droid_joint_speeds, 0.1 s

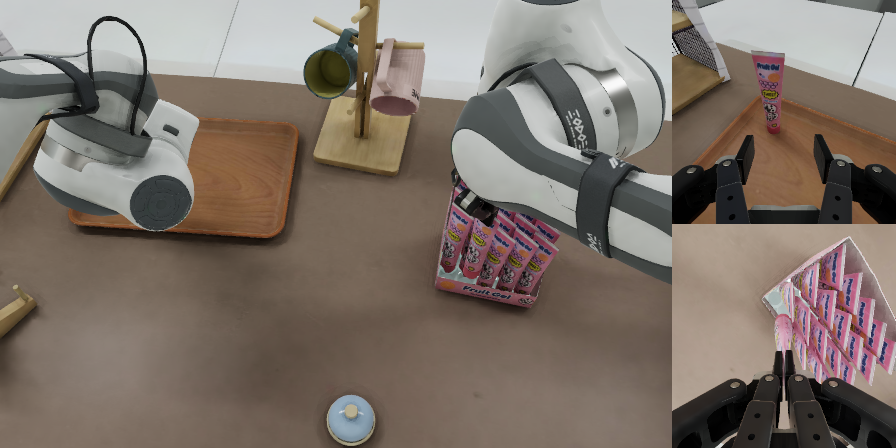R joints 65 2 -35 -111 -3 112 -14, 489 -136 202, 2 -3 -100, 73 -68 3, 5. L joints -13 5 -2 -130 106 146 -131, 646 406 123, 74 44 -51, 51 -86 1, 57. Camera 2 2 851, 57 7 -82, 12 -99 -1

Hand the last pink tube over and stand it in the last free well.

[0.00, -0.01, 0.00, -0.02, -0.02, 0.03, 0.02, 1.00, 0.06, 0.18, 0.06, 0.14, 0.11, 0.01, -0.14, 0.34]
